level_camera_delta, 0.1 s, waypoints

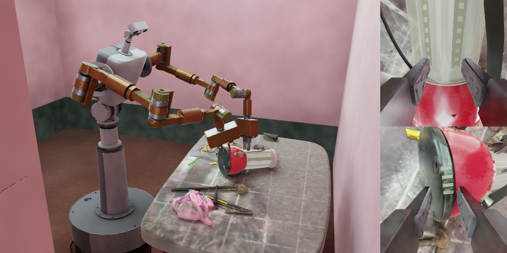R 180 720 1637, 24 88 41, 94 -32 13, 23. L 296 745 1718, 0 97 -25, 31 -24 -92, 31. Camera 872, 0 34 94, 100 0 0

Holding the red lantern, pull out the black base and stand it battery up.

R499503501500500500501 L500503499500499501501
